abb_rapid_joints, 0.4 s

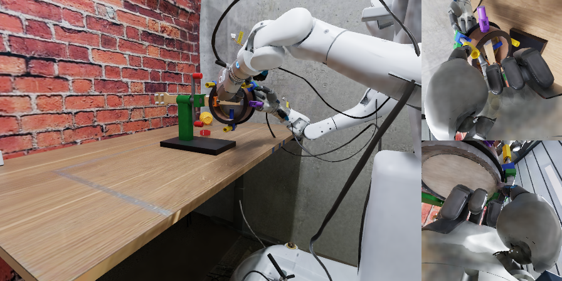R joints -72 -18 -17 -87 25 57 30, 376 -45 250, -5 97 22, -99 -1 -15, 0, tips -52 -161 220, -56 -165 222, -30 -140 134, -6 -137 139, 10 -146 127. L joints 88 29 -13 -150 -11 38 -29, 364 82 248, -12 -95 -29, 84 6 -54, 15, tips -56 158 215, -55 183 217, -28 153 120, -7 157 116, 12 161 110. Camera 28 820 242, 52 -83 -22, -85 -53 0
T_ROB_R: MoveAbsJ [-72.0,-18.1,-17.2,-87.0,25.5,57.1,29.6], vmax, fine, tool0;
T_ROB_R: g_MoveTo 0.0;
T_ROB_R: Set_thumb [-52.1,-161.3,219.8];
T_ROB_R: Set_index [-56.0,-165.4,221.9];
T_ROB_R: Set_middle [-29.6,-139.7,134.4];
T_ROB_R: Set_ring [-6.0,-137.0,139.4];
T_ROB_R: Set_little [9.6,-146.5,127.1];
T_ROB_L: MoveAbsJ [88.0,29.2,-13.0,-150.2,-11.5,37.8,-28.9], vmax, fine, tool0;
T_ROB_L: g_MoveTo 15.3;
T_ROB_L: Set_thumb [-55.6,158.1,215.4];
T_ROB_L: Set_index [-55.5,183.4,216.8];
T_ROB_L: Set_middle [-28.0,153.2,119.8];
T_ROB_L: Set_ring [-7.5,157.1,116.2];
T_ROB_L: Set_little [11.9,161.2,110.0];

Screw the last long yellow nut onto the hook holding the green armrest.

T_ROB_R: MoveAbsJ [-72.1,-18.1,-17.2,-87.1,25.4,57.1,29.5], vmax, fine, tool0;
T_ROB_R: Set_thumb [-52.4,-161.1,219.9];
T_ROB_R: Set_index [-55.7,-164.5,221.5];
T_ROB_R: Set_middle [-29.6,-139.8,134.2];
T_ROB_L: MoveAbsJ [81.7,30.2,-12.4,-152.5,-15.7,52.5,-30.1], vmax, fine, tool0;
T_ROB_L: g_MoveTo 0.0;
T_ROB_L: Set_thumb [-55.7,157.8,215.5];
T_ROB_L: Set_index [-55.5,183.3,216.8];
T_ROB_L: Set_middle [-28.0,153.3,119.7];
T_ROB_L: Set_ring [-7.5,157.0,116.3];
